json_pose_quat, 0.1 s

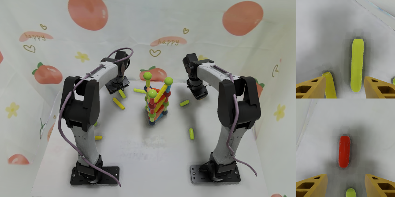R 380 -228 65, 19 -29 -94, -92 -39 -6, 43. L 411 184 65, 25 19 -95, 54 -84 -2, 42. Camera -124 20 829, 52 0 -85, -1 -100 -1
{"right": {"position": [0.380, -0.228, 0.065], "rotation": [0.070, 0.818, -0.548, 0.161], "gripper": 0.043}, "left": {"position": [0.411, 0.184, 0.065], "rotation": [0.055, -0.949, -0.273, -0.147], "gripper": 0.042}}

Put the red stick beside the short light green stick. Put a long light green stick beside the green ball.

{"right": {"position": [0.389, -0.233, 0.068], "rotation": [0.071, 0.803, -0.570, 0.157], "gripper": 0.044}, "left": {"position": [0.423, 0.172, 0.070], "rotation": [0.044, -0.953, -0.254, -0.158], "gripper": 0.044}}
